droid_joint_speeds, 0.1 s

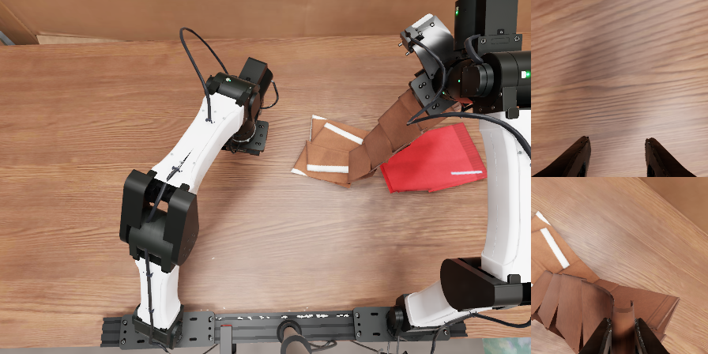R joints 2 99 123 -83 5 -32, 395 -251 346, 54 -9 -84, 44 -82 37, 11. L joints -25 120 104 -70 0 -14, 384 77 110, 4 -2 -100, -19 -98 1, 35. Camera 35 36 906, 33 0 -94, -2 -100 0

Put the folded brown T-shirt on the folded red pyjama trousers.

[0.00, 0.00, 0.00, 0.00, 0.00, 0.00, 1.00, -0.41, 0.69, 0.86, -0.25, 0.01, -0.10, 0.60]
